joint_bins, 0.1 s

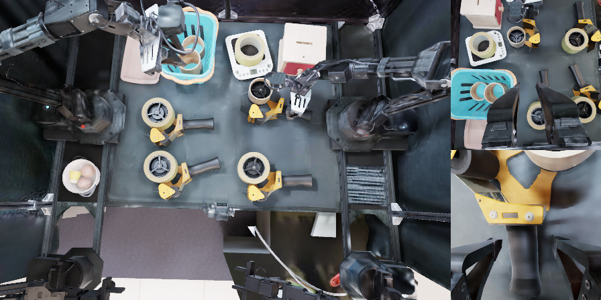R joints -26 -11 55 23 42 -25, 46 -236 40, -21 17 -96, 93 -26 -25, 61. L joints 15 -22 10 -9 64 14, 66 112 343, 2 -61 -79, -100 -3 0, 24. Camera -280 -4 959, 18 0 -98, 3 -100 0

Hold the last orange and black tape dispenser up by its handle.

136 129 130 113 121 148 242 128 128 128 128 128 128 91
